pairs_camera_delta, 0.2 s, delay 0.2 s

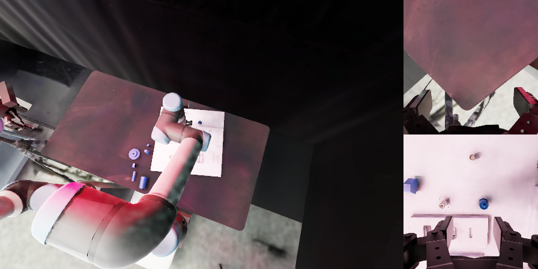R -114 -39 950, -1 30 95, 100 9 -2, 43. L -725 -64 730, 0 30 95, 51 82 -26, 85. Camera 976, 0 -30 -95

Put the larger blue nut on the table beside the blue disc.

R: position x=+103 y=-47 z=+27 rotation rx=+0.1 ry=+0.0 rz=+0.0 grip=-1 | L: position x=+0 y=+0 z=+0
